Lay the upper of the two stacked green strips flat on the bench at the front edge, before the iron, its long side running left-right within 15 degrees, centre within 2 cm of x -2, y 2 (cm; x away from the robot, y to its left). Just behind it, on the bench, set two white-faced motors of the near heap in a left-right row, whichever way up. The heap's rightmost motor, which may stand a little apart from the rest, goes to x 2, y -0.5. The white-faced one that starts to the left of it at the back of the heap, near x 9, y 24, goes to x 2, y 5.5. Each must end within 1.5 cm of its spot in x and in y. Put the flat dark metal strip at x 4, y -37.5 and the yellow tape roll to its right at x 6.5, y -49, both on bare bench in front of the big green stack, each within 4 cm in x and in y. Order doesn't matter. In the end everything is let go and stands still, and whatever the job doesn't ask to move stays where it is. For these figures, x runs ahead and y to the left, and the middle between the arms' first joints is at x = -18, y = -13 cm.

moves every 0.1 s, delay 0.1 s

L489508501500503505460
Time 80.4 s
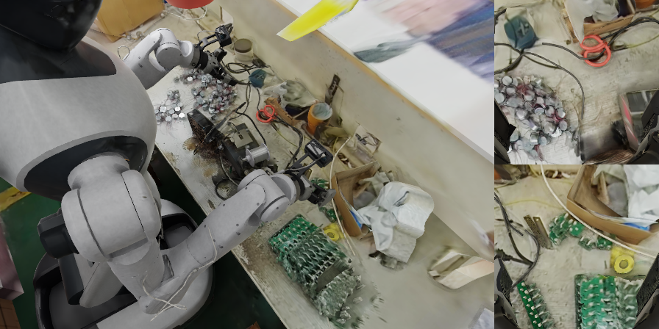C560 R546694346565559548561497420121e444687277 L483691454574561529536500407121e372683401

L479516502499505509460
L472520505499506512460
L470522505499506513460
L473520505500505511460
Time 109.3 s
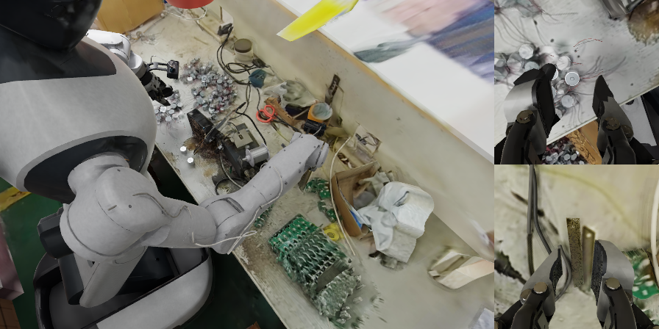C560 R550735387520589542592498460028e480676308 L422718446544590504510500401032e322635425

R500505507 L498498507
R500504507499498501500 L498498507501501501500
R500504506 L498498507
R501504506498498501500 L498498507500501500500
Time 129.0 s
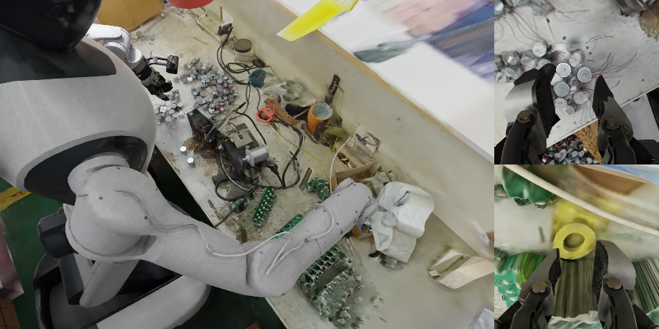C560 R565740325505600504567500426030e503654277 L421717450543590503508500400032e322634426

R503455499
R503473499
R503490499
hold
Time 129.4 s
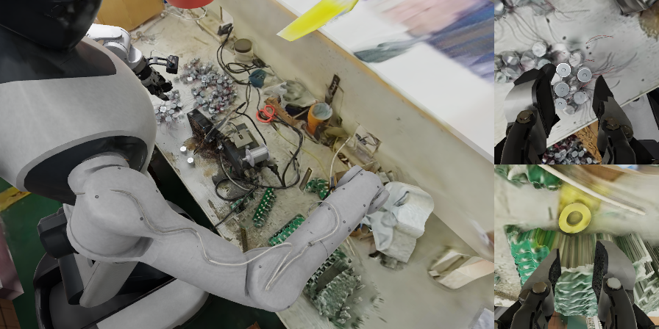C560 R565726325506600505567500426030e504650272 L421717450543590503508500400032e322634426

hold
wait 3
R497512500500501500523
R495523501500503500523
R493531501499502501514
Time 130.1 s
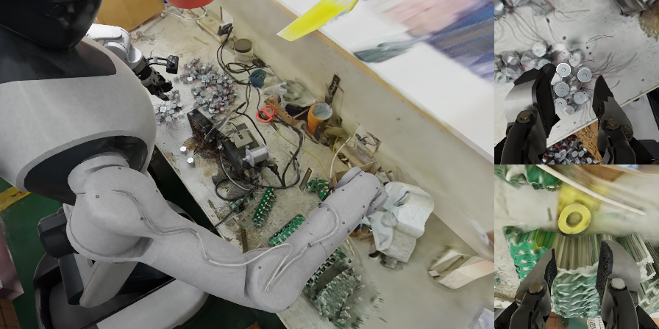C560 R565729325506600505566500425044e504651272 L421717450543590503508500400032e322634426

R494531501
R496520501
R497517500
R499518499e500501504
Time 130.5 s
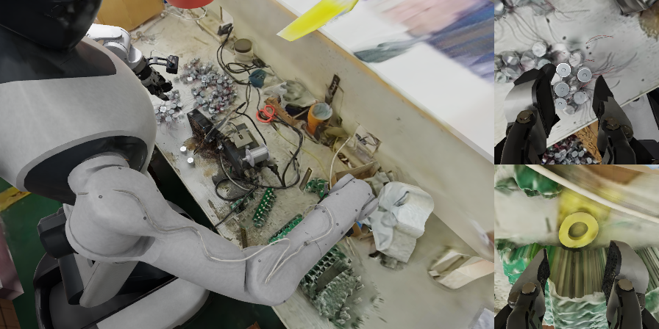C560 R563738325506600504565500424052e502654275 L421717450543590503508500400032e322634426

R498518499e501501504
R499513499
R499511500
R499511500
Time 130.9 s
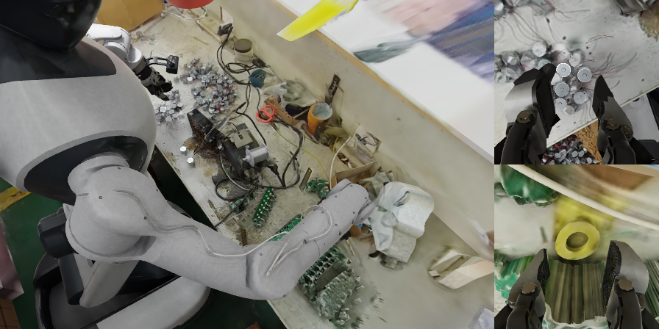C560 R563744325505600504565500424052e502654276 L421717450543590503508500400032e322634426

R499508500
R500506500
R500507500
R500508500
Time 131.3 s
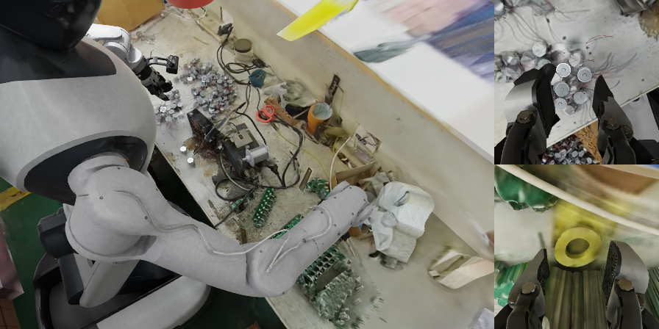C560 R563747324505600504565500424052e502655278 L421717450543590503508500400032e322634426

R499509501
R499507501
R499504500
hold
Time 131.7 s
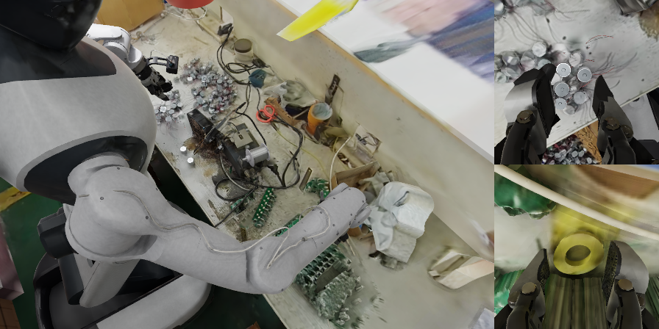C560 R563749325505600504565500424052e502656279 L421717450543590503508500400032e322634426

hold
hold
R500501500500500499477
R500501500500500500477
R500500500500500500485
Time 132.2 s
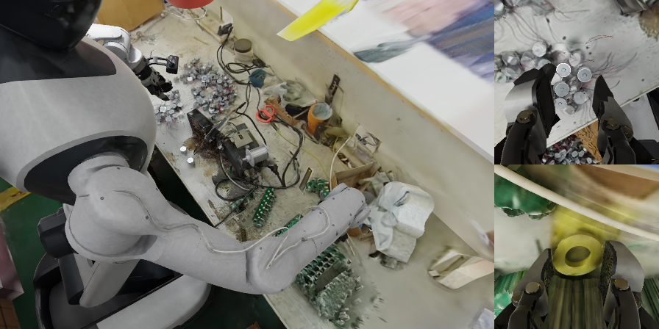C560 R563749325506600504565500424044e502656279 L421717450543590503508500400032e322634426

R500500500500501500486
R500500500500500500486
hold
hold
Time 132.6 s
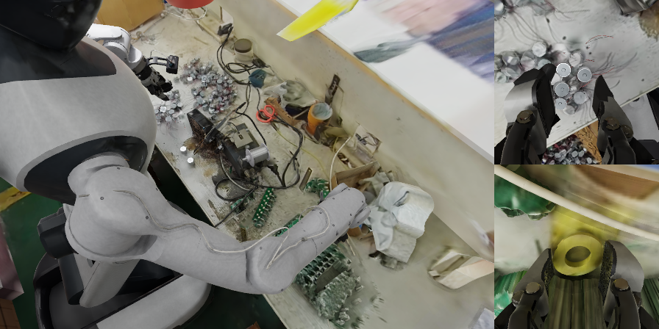C560 R563749325506600504565500424044e502656279 L421717450543590503508500400032e322634426

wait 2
R500490500
R500480500
R502466501
R504458501
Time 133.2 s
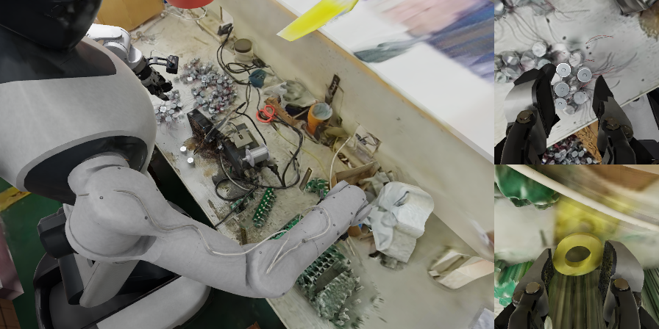C560 R562745324505600504565500424044e502654276 L421717450543590503508500400032e322634426

R505453501
R505451501
R504469501
R503488501
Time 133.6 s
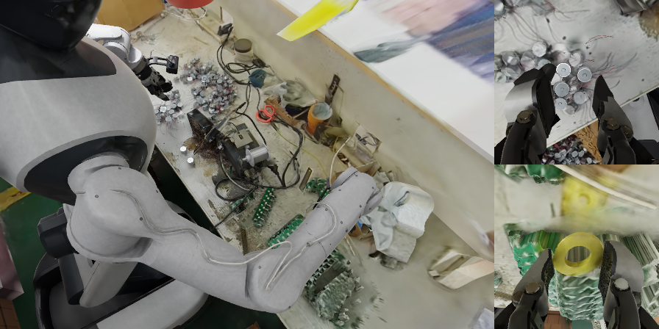C560 R563728325505600504565500424044e504650271 L421717450543590503508500400032e322634426

hold
hold
hold
R489497494
R478496487
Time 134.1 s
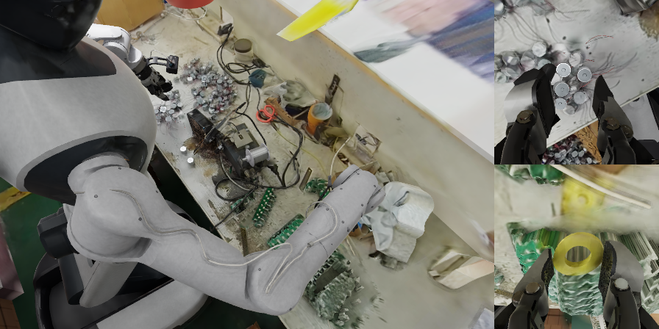C560 R562726325506600504565500424044e503648269 L421717450543590503508500400032e322634426

R471496480
R469496478
R472497480
R472498481500501500490e489484470
